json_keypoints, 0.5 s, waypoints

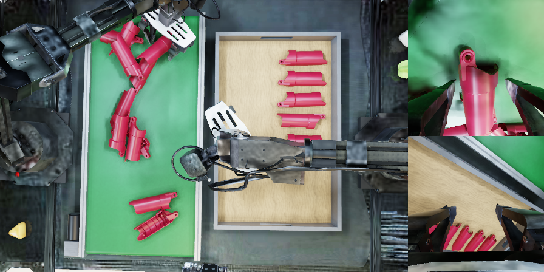R 46 -45 148, 21 1 -98, 83 52 18, 58. L 258 134 50, -29 19 -94, -66 -75 6, 57. Camera 10 -1 885, 3 3 -100, 2 -100 -3
{"right": {"points": [21.7, -46.3, 265.6, 13.8, -64.8, 141.1, 78.7, -24.3, 155.3]}, "left": {"points": [292.9, 111.0, 162.8, 232.1, 105.4, 52.6, 283.1, 162.7, 48.3]}}

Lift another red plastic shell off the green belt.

{"right": {"points": [13.7, 4.7, 300.7, 21.1, 1.9, 174.6, 73.0, 55.1, 201.2]}, "left": {"points": [294.8, 113.9, 162.6, 251.1, 130.0, 51.5, 264.2, 145.0, 50.3]}}
